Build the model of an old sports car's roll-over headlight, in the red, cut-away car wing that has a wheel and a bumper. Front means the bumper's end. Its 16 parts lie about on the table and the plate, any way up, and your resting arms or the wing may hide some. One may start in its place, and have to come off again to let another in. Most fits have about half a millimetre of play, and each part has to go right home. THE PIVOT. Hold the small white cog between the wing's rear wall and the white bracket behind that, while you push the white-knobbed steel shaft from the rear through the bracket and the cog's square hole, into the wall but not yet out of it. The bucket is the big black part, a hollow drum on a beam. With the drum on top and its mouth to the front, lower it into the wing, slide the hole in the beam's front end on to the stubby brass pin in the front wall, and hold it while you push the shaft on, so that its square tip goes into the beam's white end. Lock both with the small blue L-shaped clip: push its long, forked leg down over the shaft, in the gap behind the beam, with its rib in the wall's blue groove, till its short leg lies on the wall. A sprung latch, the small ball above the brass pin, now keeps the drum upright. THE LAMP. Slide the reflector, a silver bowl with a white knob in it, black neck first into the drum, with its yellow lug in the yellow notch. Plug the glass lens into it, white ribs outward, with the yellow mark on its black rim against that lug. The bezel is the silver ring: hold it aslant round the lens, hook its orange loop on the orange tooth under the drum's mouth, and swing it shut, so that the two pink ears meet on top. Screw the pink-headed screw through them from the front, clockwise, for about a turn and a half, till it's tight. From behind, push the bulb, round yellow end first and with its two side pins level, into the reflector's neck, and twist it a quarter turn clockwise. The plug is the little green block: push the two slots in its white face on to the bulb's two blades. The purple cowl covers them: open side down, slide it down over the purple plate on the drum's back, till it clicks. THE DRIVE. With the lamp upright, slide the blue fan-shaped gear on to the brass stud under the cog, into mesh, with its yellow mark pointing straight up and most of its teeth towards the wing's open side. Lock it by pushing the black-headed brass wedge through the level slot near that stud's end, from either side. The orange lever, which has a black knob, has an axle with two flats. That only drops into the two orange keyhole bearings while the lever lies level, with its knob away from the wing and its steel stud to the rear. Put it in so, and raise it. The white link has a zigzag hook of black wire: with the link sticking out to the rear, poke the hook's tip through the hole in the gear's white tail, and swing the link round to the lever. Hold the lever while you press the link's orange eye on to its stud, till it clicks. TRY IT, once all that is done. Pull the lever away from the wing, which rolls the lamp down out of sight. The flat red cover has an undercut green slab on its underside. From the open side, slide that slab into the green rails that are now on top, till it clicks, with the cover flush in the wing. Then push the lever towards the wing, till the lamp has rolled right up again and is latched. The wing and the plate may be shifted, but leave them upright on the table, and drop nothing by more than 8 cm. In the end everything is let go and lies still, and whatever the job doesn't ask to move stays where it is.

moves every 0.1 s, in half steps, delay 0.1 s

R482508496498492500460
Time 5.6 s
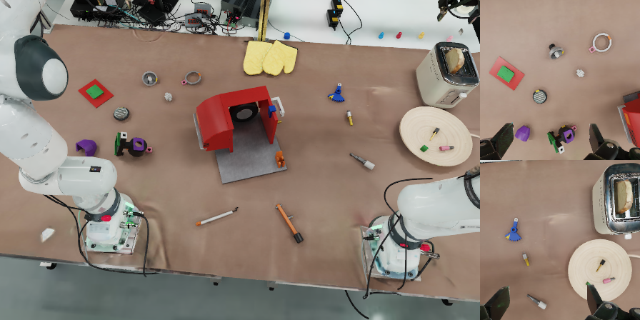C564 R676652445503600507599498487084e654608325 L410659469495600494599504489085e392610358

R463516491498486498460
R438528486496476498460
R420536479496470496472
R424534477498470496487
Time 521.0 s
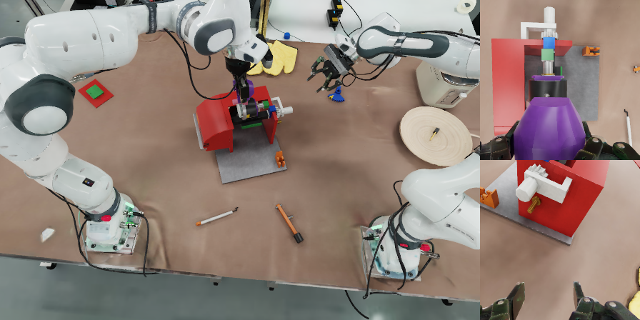C564 R586734454442580487444473579056e682638366 L513694410507599493525492403065e408611349

R586516534523478466500 L596544541501502512490
R592516540525476464500 L582558535505502514490
R598518543527474461500 L563568532509502513490
R586512534521478466500 L541560528507502511490
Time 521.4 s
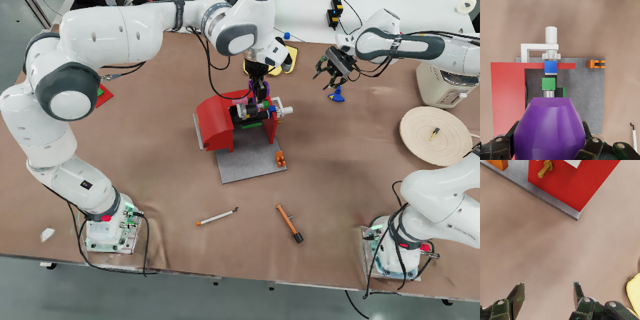C564 R596739461456589493433472569056e679637366 L526701413503600497524497403065e417616360

R588512536521478466500 L524546524505502510490
R592512542523476462500 L513530527
R582508535521480468500 L507520528
R586508538521478466500 L502520526
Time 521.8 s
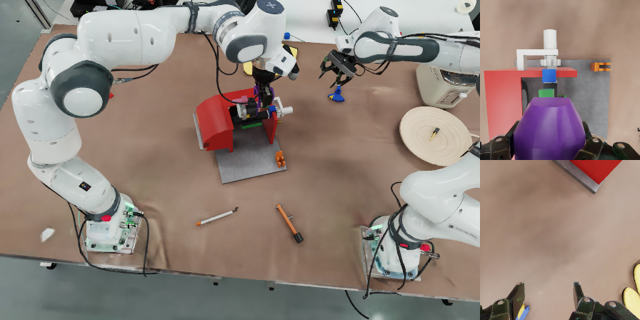C564 R604743466467594498425475561056e676637367 L529705413500600499523499403065e421619363

R590510544525478464500 L502526524
R582504537519480468500 L502526522
R586506540521480466500 L502532522
R590504542521478462500 L502538520
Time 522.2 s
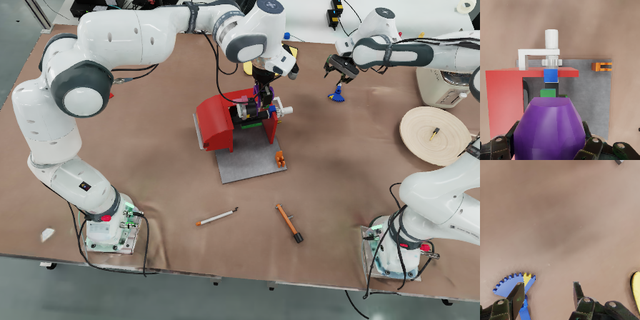C564 R613748473481598507417480551056e673637369 L528705413500600499524499403065e421619363

R584500536519480466500 L502538520
R582498535517482468500 L502538520
R577496533515482470500 L502536520
R575494531515484470500 L502532520
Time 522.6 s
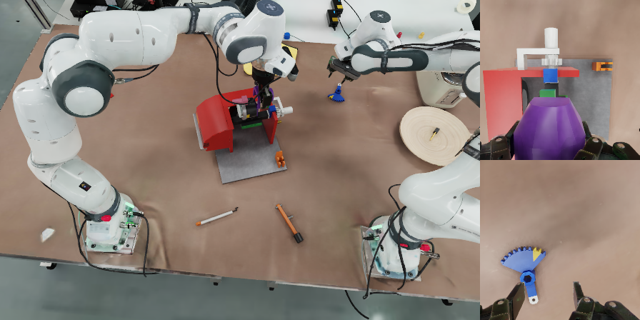C564 R620751478491599513411486544056e671637370 L528707413500600498523499403065e421619364

R571492526514486473500 L502530520
R558486519510488477500 L502528520
R554484515508492479500 L502528520
R551482513506492481500 L502526520
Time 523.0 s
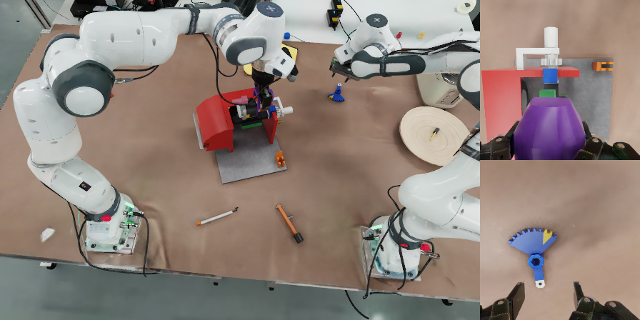C564 R625753482499598519408492538056e670638371 L528708413499600498523499403065e421619364

R553482513506494481500 L502526520
R553482513506494483500 L502526520
R551482513506494483500 L502524520
R551482513506494483500 L502524520
